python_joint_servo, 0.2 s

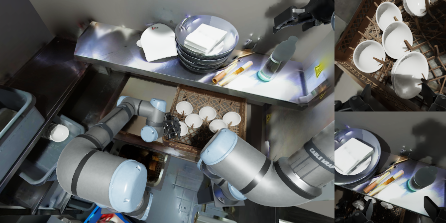R joints 44 -102 42 -53 -69 -43, 373 -356 746, 51 -1 -86, 2 -100 3, 88. L joints -109 -94 -117 -198 -76 -117, 370 -30 137, 51 -43 -74, -86 -18 -49, 88. Camera -86 38 1063, 51 -3 -86, -5 -100 0
right.servo_j([0.770, -1.779, 0.735, -0.926, -1.202, -0.754])
right.gripper.move(0.088)
left.servo_j([-1.895, -1.647, -2.048, -3.459, -1.324, -2.047])
left.gripper.move(0.088)

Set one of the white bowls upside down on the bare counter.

left.servo_j([-1.910, -1.690, -2.035, -3.426, -1.333, -2.059])
left.gripper.move(0.047)
